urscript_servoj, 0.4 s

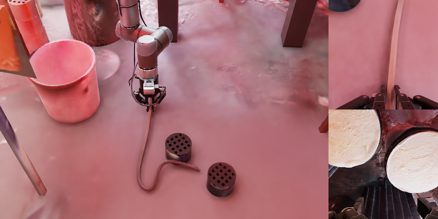R joints 44 -126 111 -95 -71 -41, 373 -379 1159, 46 -1 -89, 3 100 0, 88. L joints 248 35 56 -189 -86 -208, -502 341 30, -16 -1 -99, -11 99 1, 16. Camera -1491 173 1205, 64 7 -76, 9 -100 -2
servoj([0.7639, -2.1953, 1.9288, -1.6544, -1.2411, -0.7235]) # right
rq_move(0) # right
servoj([4.3303, 0.6117, 0.9725, -3.3074, -1.4974, -3.6242]) # left
rq_move(208) # left

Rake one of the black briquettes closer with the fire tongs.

servoj([4.2998, 0.6219, 1.0582, -3.3957, -1.4947, -3.6544]) # left
rq_move(254) # left
